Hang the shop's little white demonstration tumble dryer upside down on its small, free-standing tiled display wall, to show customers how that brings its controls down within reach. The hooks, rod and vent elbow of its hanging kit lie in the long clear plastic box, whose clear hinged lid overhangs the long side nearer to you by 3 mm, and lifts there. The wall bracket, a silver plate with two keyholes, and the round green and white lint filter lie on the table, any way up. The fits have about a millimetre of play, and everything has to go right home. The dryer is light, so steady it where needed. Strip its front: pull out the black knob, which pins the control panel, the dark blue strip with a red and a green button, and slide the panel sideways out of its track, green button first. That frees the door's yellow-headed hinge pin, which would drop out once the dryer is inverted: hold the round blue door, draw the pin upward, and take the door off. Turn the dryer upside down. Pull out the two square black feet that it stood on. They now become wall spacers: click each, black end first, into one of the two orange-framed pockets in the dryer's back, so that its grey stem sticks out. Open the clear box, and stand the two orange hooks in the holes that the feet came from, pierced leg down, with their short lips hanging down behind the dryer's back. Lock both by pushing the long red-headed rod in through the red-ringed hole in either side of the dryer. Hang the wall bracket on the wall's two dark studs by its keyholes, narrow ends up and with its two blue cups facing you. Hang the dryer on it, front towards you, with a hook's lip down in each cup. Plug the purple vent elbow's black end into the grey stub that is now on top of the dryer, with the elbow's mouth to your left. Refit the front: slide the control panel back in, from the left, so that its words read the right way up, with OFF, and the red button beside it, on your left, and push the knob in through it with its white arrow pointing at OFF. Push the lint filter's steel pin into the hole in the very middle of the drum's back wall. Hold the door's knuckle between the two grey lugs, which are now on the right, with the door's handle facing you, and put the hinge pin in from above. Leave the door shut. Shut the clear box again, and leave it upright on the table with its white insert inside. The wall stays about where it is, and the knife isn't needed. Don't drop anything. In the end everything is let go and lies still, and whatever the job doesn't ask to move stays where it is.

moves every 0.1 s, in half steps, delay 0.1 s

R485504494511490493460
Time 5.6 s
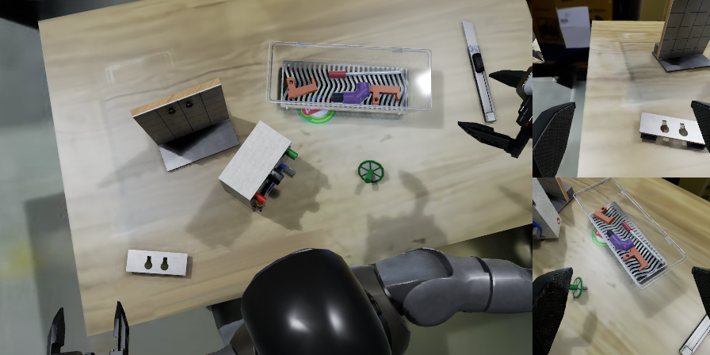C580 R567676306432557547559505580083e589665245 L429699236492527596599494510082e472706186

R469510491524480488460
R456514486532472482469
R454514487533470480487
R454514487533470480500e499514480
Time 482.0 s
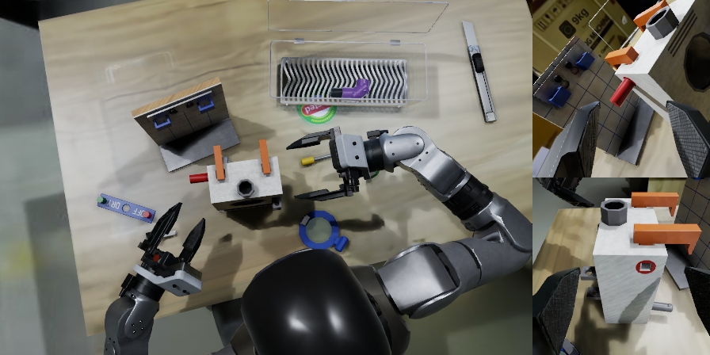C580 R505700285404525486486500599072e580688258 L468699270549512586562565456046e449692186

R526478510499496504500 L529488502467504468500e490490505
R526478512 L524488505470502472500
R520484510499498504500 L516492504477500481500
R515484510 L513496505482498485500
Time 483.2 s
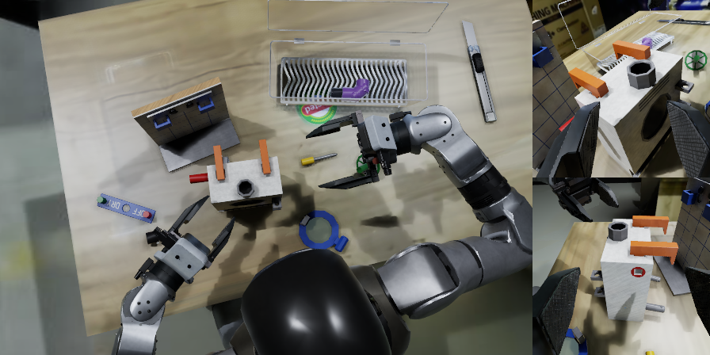C580 R512691288404518478478501598072e582684259 L479696272558523578576519438046e443688190

R510488508 L504500506492498493500
R508492507499500502500 L502500507496498494500
R508490507 L500504506493496495500
R508490507499498502500 L500502506493496495500
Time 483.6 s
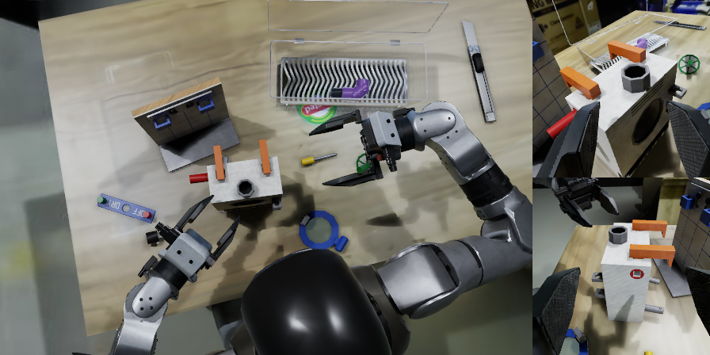C580 R513690288404517477477502597072e582684260 L480696272559524577577512437046e441686192

R508488507 L502502507492496493500
R507488509499500504500 L502502507492496493500
R510488508 L502504505492496493500e489488511
R509488510499500502500 L502504505492496493500e489488511
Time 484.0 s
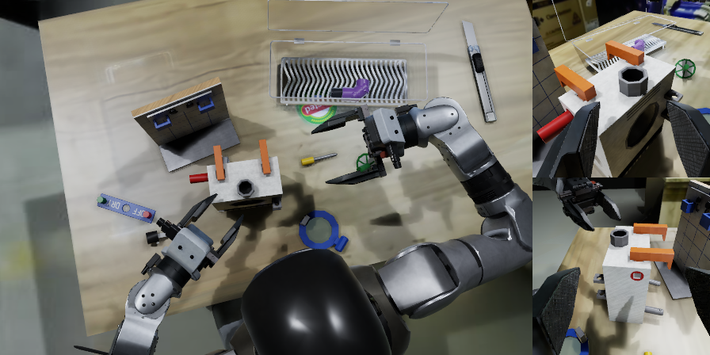C580 R514688289404515475475502597072e582684260 L482696272560525576578505437046e440686193

R510488508501498503500 L504502508494498493500
R508490507 L501498509496496494500
R506494507 L495502507
R504496506 L493502506
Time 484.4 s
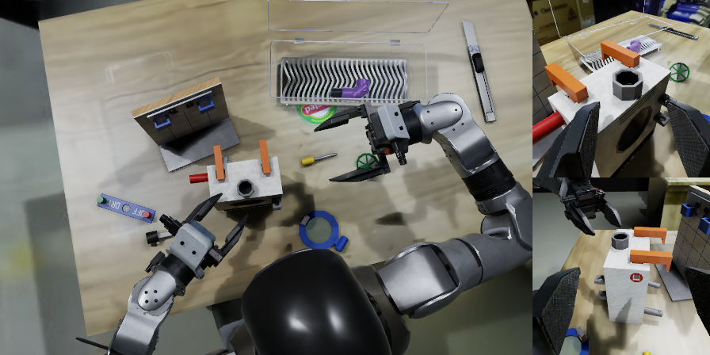C580 R515687289405514474474502597072e581683261 L483696273561526575578499437046e439685195

R502496505 L493500506
R502496505 L493500506
R502496505 L492500504
R502496505 L492500504
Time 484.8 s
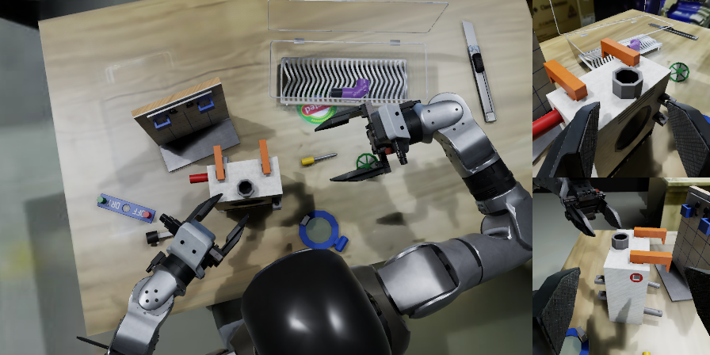C580 R515687289405514474474502596072e581683261 L483696273561526575578498438046e439685195

R502496505 L492498505
R502498505 L492498505
R500498504 L492498505
L491498507
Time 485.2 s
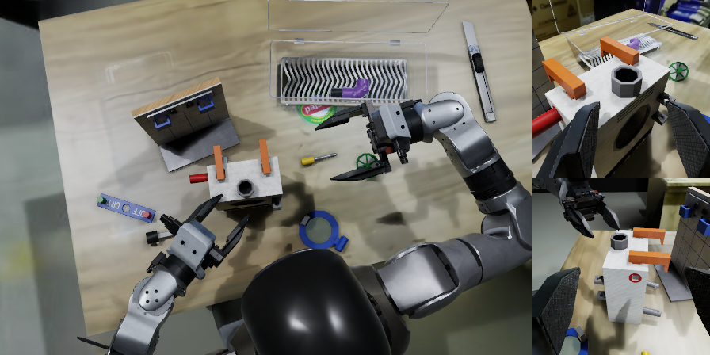C580 R515686289404514474474501597072e581683261 L483697273561526575578497438046e439685195

L491496507
L491496507
L492498505
L492498505
L492498505
L492498505
L491498507
L491498507
L492500505
L492500505
L492500505
L492500505
L492500505
L492500505
L492500505
L492500505
L494498504
L497498503
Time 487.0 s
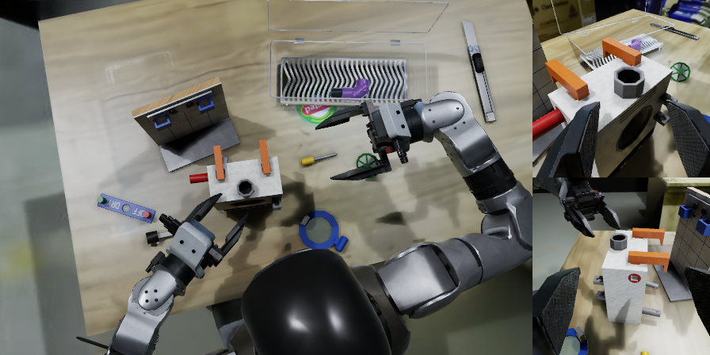C580 R515686290404514474474501597072e581683261 L483696273560526575578498438046e439685195

hold
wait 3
L504500508
L508502512
L512506513500500500500
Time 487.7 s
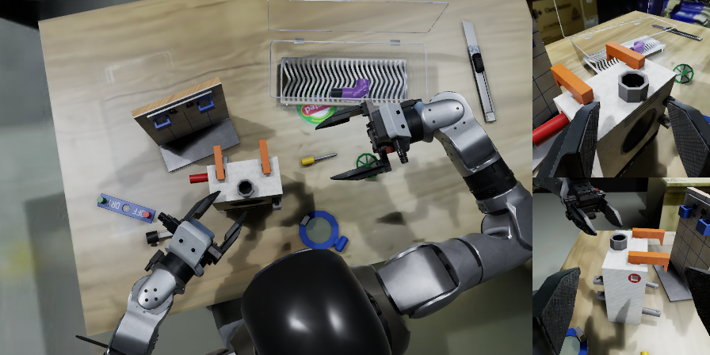C580 R515686290404514474474501597072e581683261 L483695274560525576579500438046e439686196

L511510511
L509510510
L507510509497500501500
L507510509
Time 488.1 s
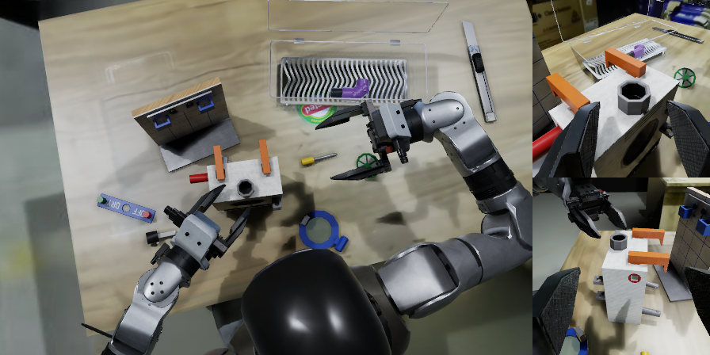C580 R515686290404514474474501597072e581683261 L485696276560525576579500438046e438688199

L507510509
L504508506e494496511
L505508504e494494511
L507508505
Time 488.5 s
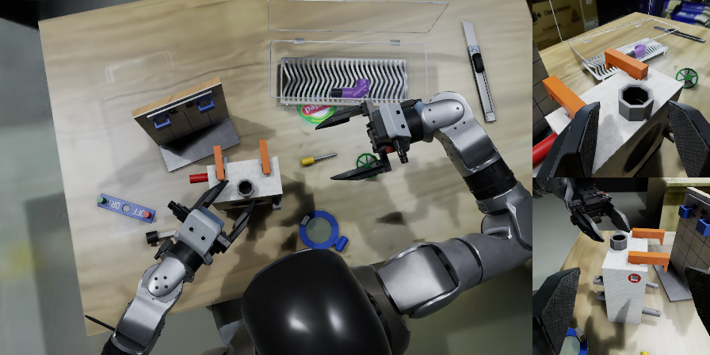C580 R515686290404514474474501597072e581683261 L486696278559526576579501438046e438689202

L510506508
L510506508
L508508507
L506510507
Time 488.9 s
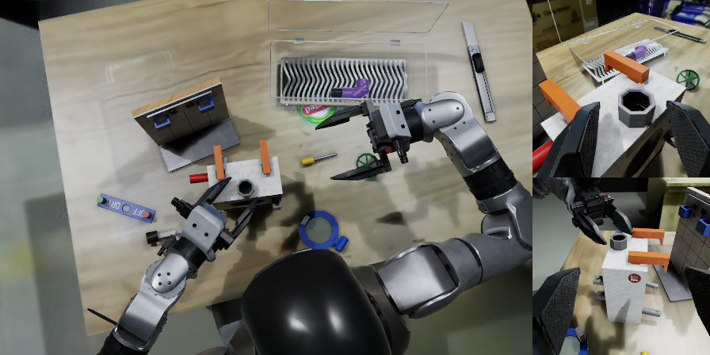C580 R515686290404514474474501597072e581683261 L487697279560525576579500438046e438689204

L508508507
L507508509
L506508507
L503508503
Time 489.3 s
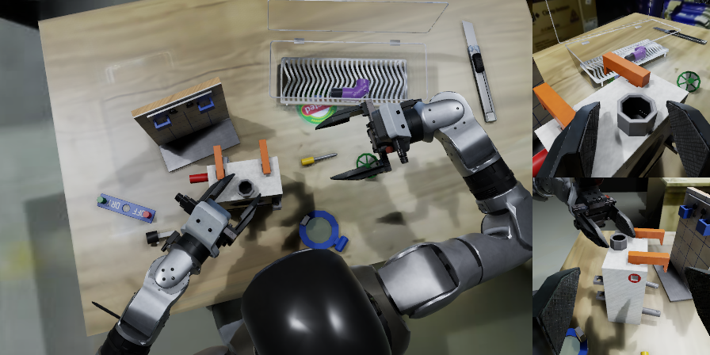C580 R515686290404514474474501597072e581683261 L488697281560525576579500438046e438691206

L500506500
hold
hold
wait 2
L502502501499500502460
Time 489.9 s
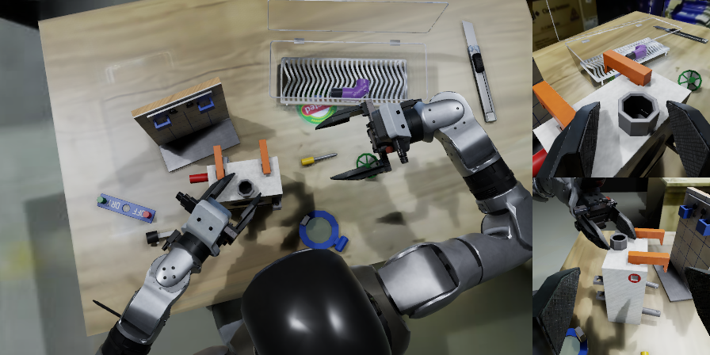C580 R515686290404514474474501597072e581683261 L488698281560526576579500438046e438691206

L503502499499500502460
L503502499499500502468
L500500500500500500476
L500500500500500500476
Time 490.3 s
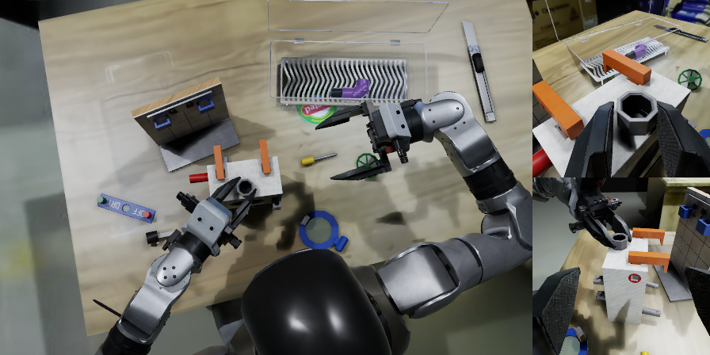C580 R515686290404514474474501597072e581683261 L488698281560526576579500438026e438691206

L500500500500500500476
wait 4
L501488498
L500478500
L500466500
L502456501
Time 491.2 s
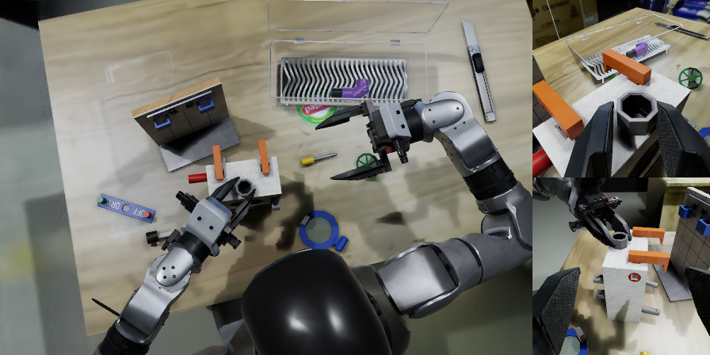C580 R515686290404514474474501597072e581683261 L488697281559528576579500439026e437690207

L504450500505500498490
L506454500508502496490
L496462505506496496490
L486464510506492496490
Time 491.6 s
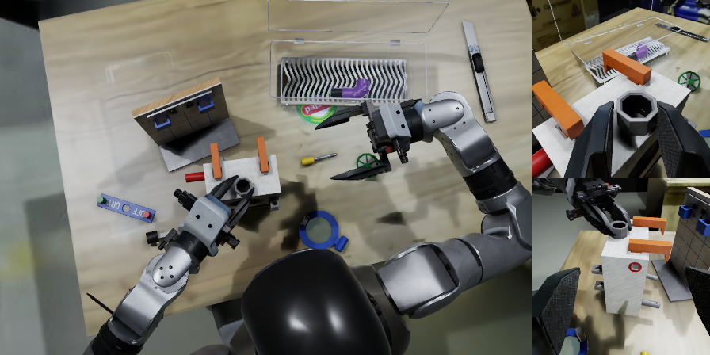C580 R515686290404514474474501597072e581683261 L487693281558530576579500439026e436687209

L477460515506488496490
L477460517506488496490
L479462516506488496490
L475468516506486496490
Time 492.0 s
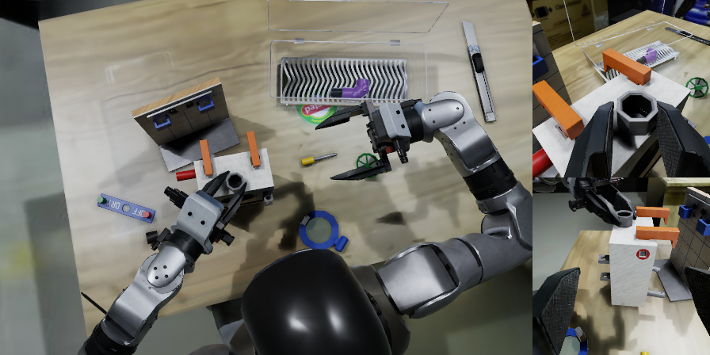C580 R515686290404514474474501597072e581683261 L484690282553530579583500444026e435685209

L475470514506486496490
L475470516506486496490
L475472514506488496490
L478472513506490496490
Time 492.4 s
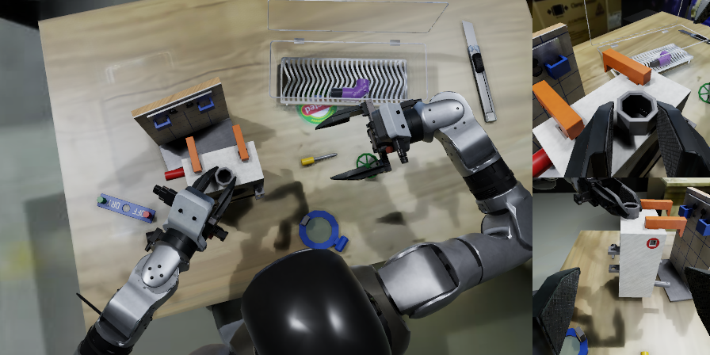C580 R515686290404514474474501597072e581683261 L480688284548530583587500450026e434683209

L478472513508490496490
L481472512506490496490
L482472513508492496490
L486476514508494496490
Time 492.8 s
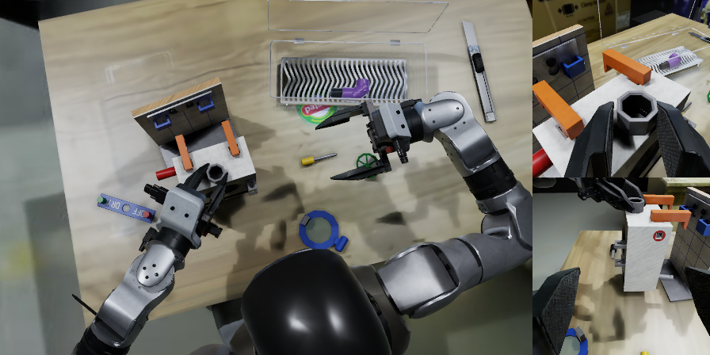C580 R515686290404514474474501597072e581683261 L477687285544531585589499454026e434682209

L488478515508494496490
L490478515508494496490
L490482515506496496490
L491484514506496496490
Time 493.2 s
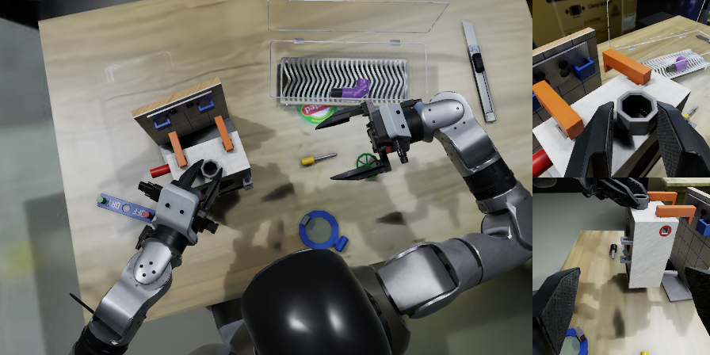C580 R515686290404514474474501597072e581683261 L475686287541530586590499457026e434682209

L491484514506498496490
L493482514507498498490
L490480515507498498490
L490480515509496499490
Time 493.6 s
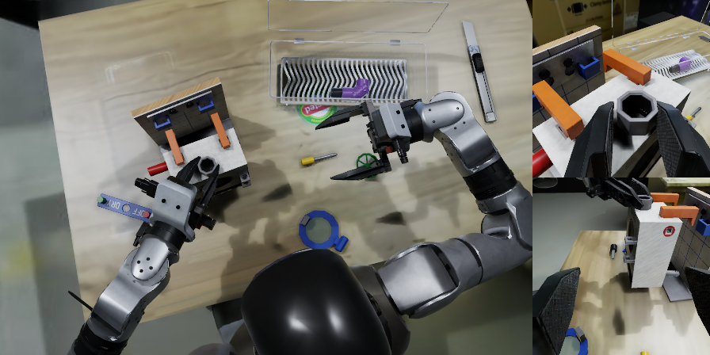C580 R515686290404514474474501597072e581683261 L474687288540531586591498458026e434682210

L490482515507496498490
L490482515507496498490
L490482515507496498490
L493480512509498499490
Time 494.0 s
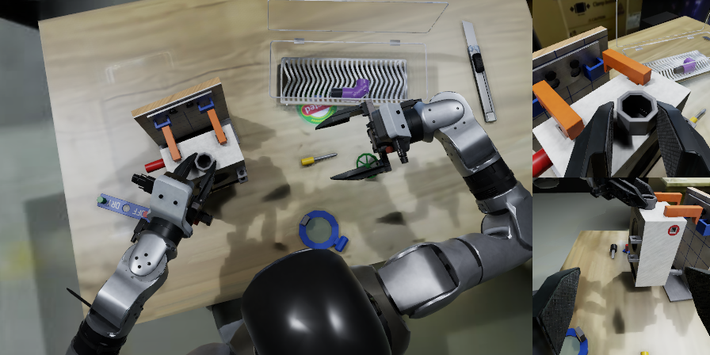C580 R515686290404514474474501597072e581683261 L473687289539531587591497459026e434682211

L495480509509498499490
L495478507509498499490
L498478506510498497490
L498478506510500497490
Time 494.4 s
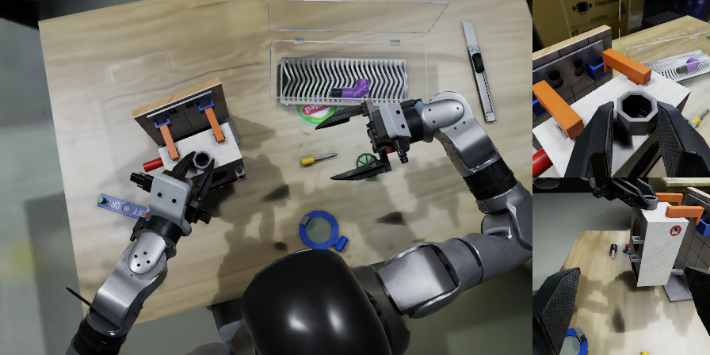C580 R515686290404514474474501597072e581683261 L472687290539531587592498460026e434682211

L497478507509500499490
L499474508509500499490
L497476507509498499490
L498478506508498496490
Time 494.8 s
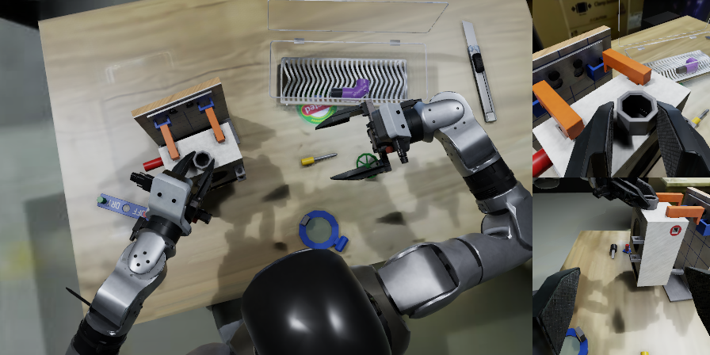C580 R515686290404514474474501597072e581683261 L472687290539531587591498460026e434682211

L498480506508498496490
L498480506508498496490
L498480506508498496490
L500478504508500496490
L500478504508500496490
L500478506510500497490
L500478506510500497490
L500478506508500496490
L498478506509498499490
L498478506509498499490
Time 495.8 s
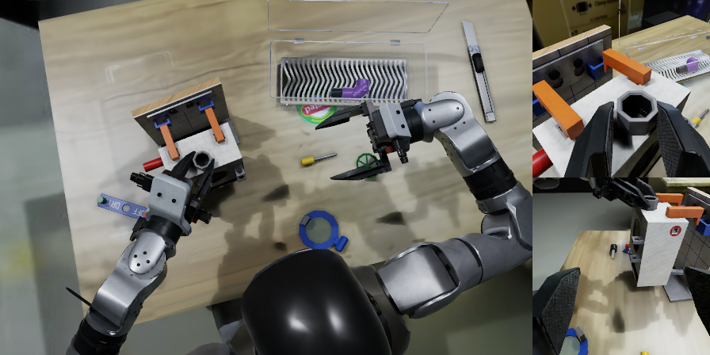C580 R515686290404514474474501597072e581683261 L472687290539531587592498460026e434683211

L498478506510498497490
L500478506508500496490
L500476506510500497490
L500476506509500499490
L500476506509500499490
L500476506509500499490
L498478506507498498490
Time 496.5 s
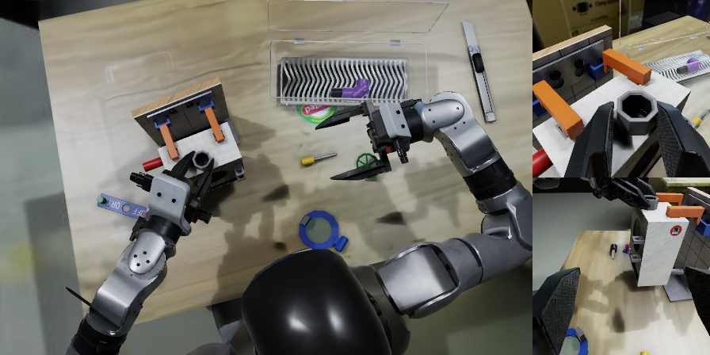C580 R515686290404514474474501597072e581683261 L472687290539531587592498460026e434683211

L498478506508498496490
L500478504508500496490
L500478504508500496490
L500478504508500496490
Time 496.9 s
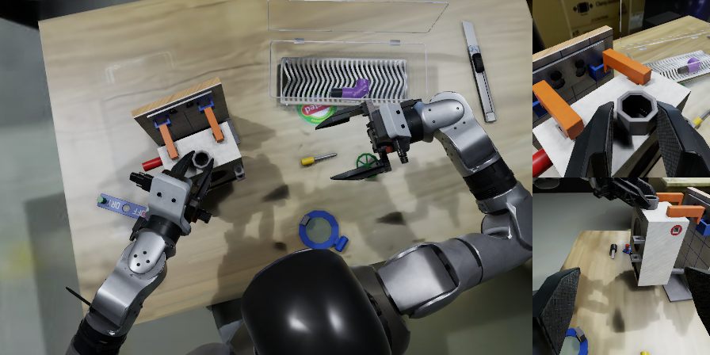C580 R515686290404514474474501597072e581683261 L472687290538531587592498460026e434683211

L498478506507500498490
L498478506507500498490
L498478506508500496490
L500480504508500496490
L500478504510498497490
L500478506510498497490
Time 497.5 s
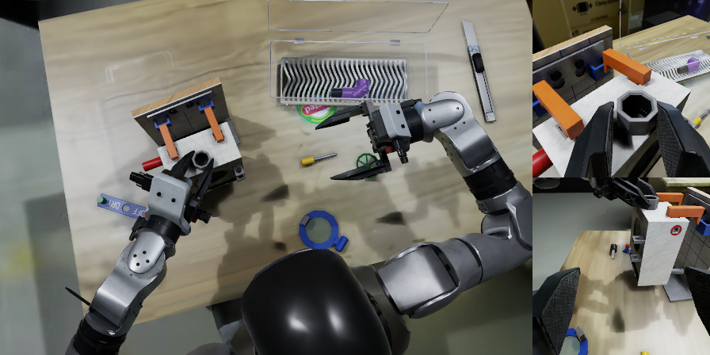C580 R515686290404514474474501597072e581683261 L472687290538531587592498460026e434682211

L500478504508500496490
L500476504510500497490
L500476504510500497490
L500476506510500497490
L500476506510500497490
L500476506509500499490
L498476506509498499490
